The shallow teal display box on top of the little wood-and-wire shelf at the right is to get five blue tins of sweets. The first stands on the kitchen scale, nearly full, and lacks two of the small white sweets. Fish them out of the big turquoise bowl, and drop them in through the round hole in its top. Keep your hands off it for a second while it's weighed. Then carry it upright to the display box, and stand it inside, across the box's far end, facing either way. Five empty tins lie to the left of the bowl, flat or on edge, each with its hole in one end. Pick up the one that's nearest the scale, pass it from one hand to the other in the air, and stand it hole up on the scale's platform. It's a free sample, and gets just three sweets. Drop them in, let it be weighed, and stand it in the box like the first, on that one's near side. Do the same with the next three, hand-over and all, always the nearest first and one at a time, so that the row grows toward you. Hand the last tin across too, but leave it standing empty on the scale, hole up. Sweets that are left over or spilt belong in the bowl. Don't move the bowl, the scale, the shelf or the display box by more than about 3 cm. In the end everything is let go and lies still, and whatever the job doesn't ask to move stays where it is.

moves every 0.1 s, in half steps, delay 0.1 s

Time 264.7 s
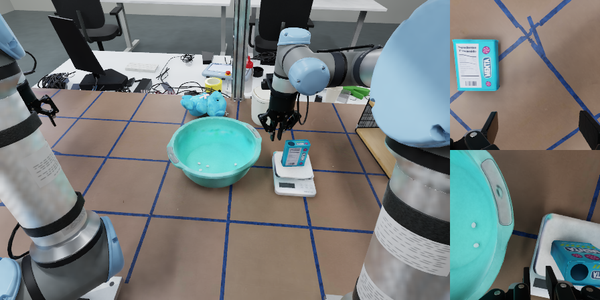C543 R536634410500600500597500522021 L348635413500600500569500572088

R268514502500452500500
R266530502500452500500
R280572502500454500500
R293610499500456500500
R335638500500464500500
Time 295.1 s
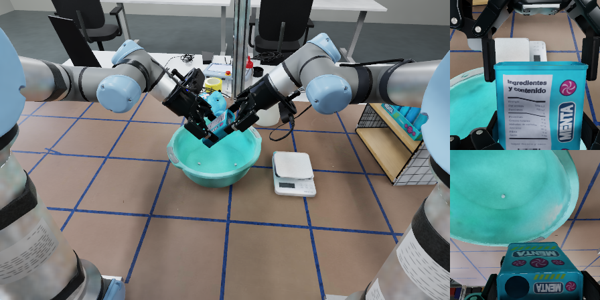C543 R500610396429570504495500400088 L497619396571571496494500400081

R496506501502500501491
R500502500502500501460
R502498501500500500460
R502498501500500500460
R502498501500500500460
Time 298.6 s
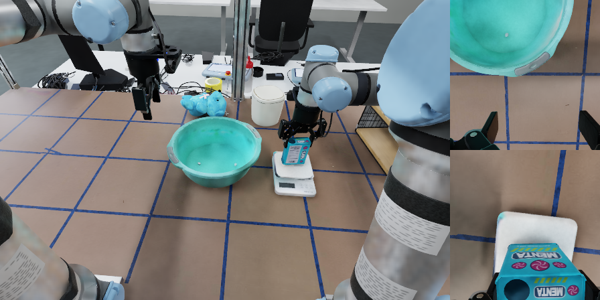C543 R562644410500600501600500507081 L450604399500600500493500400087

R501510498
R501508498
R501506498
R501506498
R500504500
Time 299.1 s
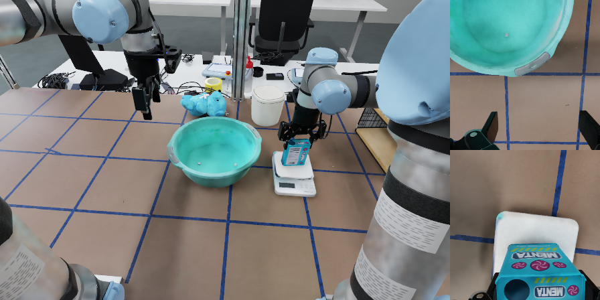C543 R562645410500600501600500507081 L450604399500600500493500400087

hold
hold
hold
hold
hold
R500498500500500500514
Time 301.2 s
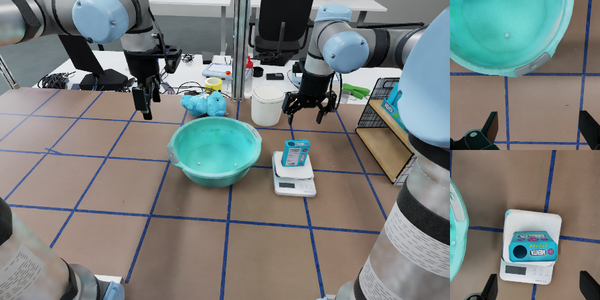C543 R562620410500600500600500507088 L450604399500600500493500400087

R500492500
R500496500
hold
hold
hold
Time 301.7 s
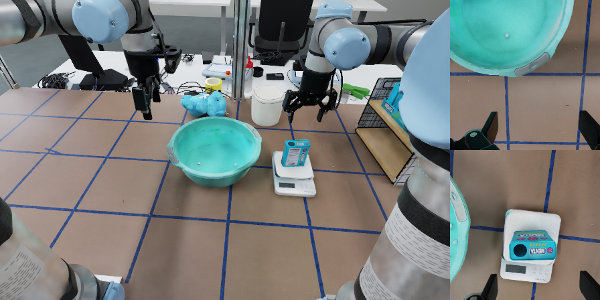C543 R562619410500600500600500507088 L450604399500600500493500400087

hold
hold
hold
hold
hold
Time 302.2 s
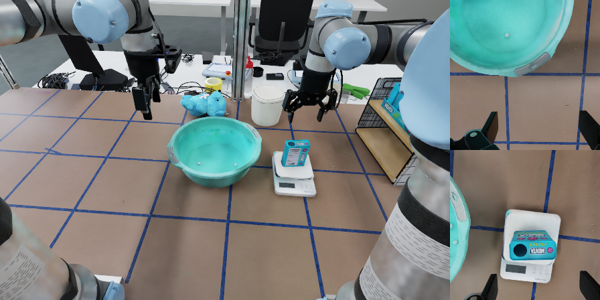C543 R562618410500600501600500507088 L450604399500600500493500400087

hold
hold
hold
hold
hold
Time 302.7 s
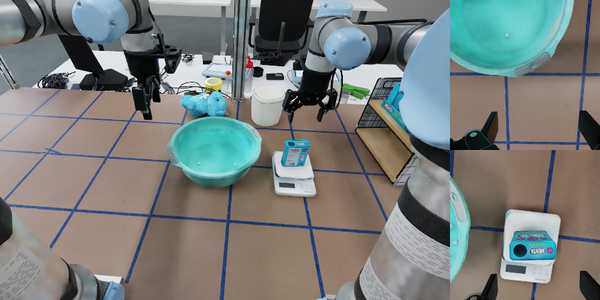C543 R563618410500600501600500507088 L450604399500600500493500400087

done
